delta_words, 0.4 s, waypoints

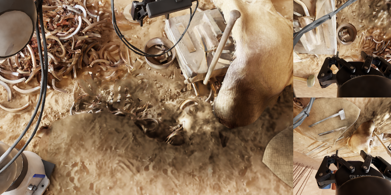R 531 513 188, 17 87 47, -95 1 33, 88. L 42 769 607, -1 100 0, -94 -1 -33, 87. Camera 907, 2 92 39, 100 -2 0

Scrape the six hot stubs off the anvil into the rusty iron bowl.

done
